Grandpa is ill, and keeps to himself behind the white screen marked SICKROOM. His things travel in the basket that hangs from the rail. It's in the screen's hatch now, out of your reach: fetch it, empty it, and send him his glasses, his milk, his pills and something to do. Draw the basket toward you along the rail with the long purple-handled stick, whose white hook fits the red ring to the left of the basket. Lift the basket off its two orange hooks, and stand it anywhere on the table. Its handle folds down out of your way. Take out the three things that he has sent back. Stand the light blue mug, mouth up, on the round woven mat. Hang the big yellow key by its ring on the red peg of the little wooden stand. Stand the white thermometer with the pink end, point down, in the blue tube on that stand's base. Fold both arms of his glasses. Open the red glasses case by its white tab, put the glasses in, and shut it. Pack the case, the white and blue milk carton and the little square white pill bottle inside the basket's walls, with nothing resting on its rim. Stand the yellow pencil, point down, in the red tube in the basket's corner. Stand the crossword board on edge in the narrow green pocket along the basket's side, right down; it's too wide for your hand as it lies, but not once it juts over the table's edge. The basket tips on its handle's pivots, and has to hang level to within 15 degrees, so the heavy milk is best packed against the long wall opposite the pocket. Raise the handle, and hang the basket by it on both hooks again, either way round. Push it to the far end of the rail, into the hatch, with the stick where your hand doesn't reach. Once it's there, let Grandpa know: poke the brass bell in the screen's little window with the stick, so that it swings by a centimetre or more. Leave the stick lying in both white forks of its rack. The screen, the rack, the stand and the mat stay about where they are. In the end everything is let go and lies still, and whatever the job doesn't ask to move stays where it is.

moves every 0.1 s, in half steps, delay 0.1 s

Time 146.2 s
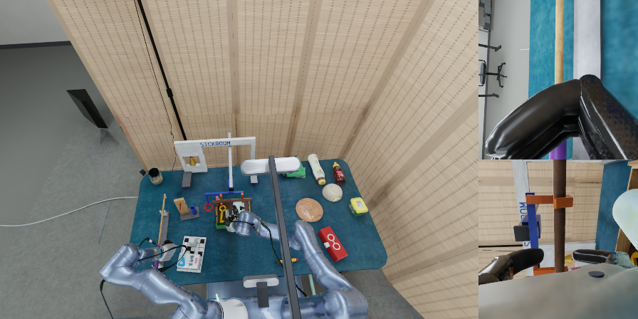C553 R482768376495507600500600493031e547718319 L383802338426559531564576507023e403684294

L498500499500500500513
L498500499500500500505
hold
hold
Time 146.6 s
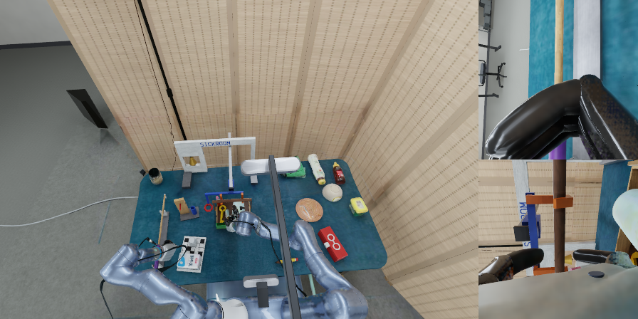C553 R482768376495507600500600493031e546718319 L383802338426559531564576507038e403683293

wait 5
R500502515 L516486494
R498502528 L532476488
R501500522 L525478498
R499500517 L518480499
R499502517e497480507 L519480498
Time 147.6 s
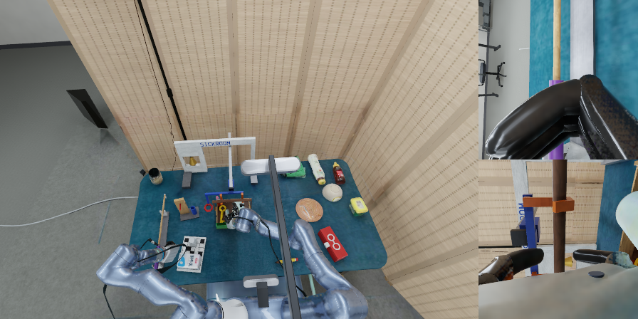C553 R482769380495507600501600493031e546717320 L388799335426560531564576506038e403679292

R501500518e498478508 L521480498
R501498518 L515482500
R499500511 L508488502
R500502509 L503494503
